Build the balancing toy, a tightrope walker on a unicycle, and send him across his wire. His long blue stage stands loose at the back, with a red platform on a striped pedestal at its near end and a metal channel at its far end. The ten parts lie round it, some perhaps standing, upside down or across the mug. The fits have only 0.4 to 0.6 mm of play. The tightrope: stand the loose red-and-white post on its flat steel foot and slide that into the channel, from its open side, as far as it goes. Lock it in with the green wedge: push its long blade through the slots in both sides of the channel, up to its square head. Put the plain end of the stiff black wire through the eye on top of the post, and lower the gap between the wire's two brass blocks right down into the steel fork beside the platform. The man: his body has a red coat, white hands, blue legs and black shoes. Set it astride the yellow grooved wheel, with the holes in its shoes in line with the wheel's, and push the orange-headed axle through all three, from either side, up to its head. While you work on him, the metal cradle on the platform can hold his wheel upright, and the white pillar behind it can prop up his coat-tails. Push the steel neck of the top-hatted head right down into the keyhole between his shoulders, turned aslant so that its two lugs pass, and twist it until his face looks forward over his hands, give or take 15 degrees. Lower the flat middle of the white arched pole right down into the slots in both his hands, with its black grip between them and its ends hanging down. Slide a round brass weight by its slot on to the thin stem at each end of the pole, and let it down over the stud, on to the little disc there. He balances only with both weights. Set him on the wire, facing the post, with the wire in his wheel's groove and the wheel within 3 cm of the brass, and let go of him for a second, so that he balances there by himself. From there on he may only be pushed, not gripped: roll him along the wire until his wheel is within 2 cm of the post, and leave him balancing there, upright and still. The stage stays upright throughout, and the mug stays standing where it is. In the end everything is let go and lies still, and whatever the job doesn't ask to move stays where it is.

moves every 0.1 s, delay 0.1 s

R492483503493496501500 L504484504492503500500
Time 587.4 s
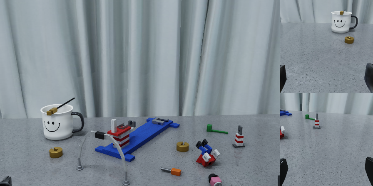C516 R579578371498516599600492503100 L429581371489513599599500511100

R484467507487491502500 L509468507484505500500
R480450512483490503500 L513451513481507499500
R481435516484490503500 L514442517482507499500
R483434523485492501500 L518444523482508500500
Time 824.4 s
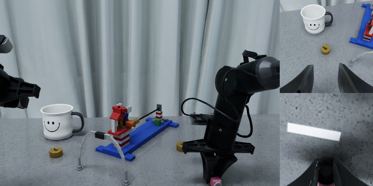C516 R541593398484599504596515523017 L441551392510557581599502486032

R486464505509497507490
R475466512512493511490
R465474517514490514490
R460479521515489515490
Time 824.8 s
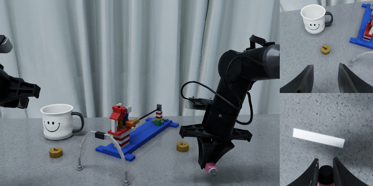C516 R536583399475596511594521527017 L441551392510557581599502486032

R468484518513492512490
R468482520514492512490
R466480522515492513490
R470482521513493511490
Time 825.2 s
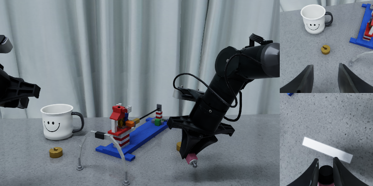C516 R526579402461590518587529539017 L441551392510557581599502486032

R467478524515494513490
R463474526518494514490
R460467530522494516490
R460462533524495517490
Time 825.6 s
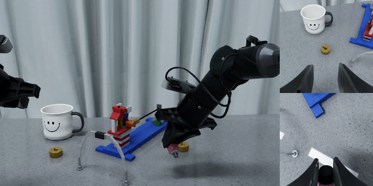C516 R516575407448582526579534551017 L441551392510557581599502486032

R464458535525498517490
R467455536526500516490
R473452537527504515490
R477449538527506514490
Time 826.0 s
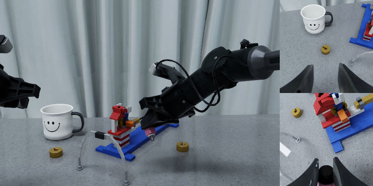C516 R504566415434565538570534563017 L441551392510557581599502486032

R485449540527510512490
R492449541527513511490
R500451541526517509490
R507452541524519507490
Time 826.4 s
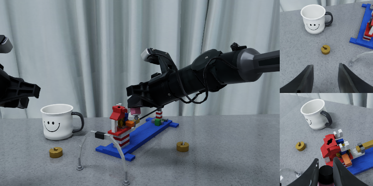C516 R497556425431545556571526566017 L441551392510557581599502486032

R513452537523521505490
R516452534523522505490
R519451529523522504490
R521450525523522504490
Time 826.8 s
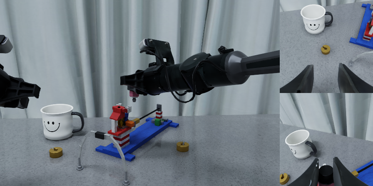C516 R497548435442528576581518555017 L441551392510557581599502486032

R526453521521524501490
R529456518520526500490
R529468512515527497490
R527477506511527494490
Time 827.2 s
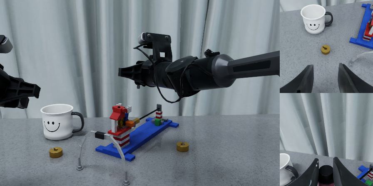C516 R501542442461515591592511538017 L441551392510557581599502486032

R506484497507518493490
R487487490505509494490
R474487487505503494490
R468485485507498496490
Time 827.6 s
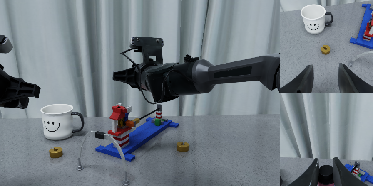C516 R500544440478516596597506522017 L441551392510557581599502486032

R469482486508495498490
R473479488509494499490
R483474492509496500490
R492476496510498500490
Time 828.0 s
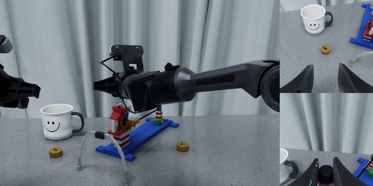C516 R489548436473517595596505526017 L441551392510557581599502486032

R497480498510499500490
R500484499510499499490
R502487499509500498490
R503486499509500498490
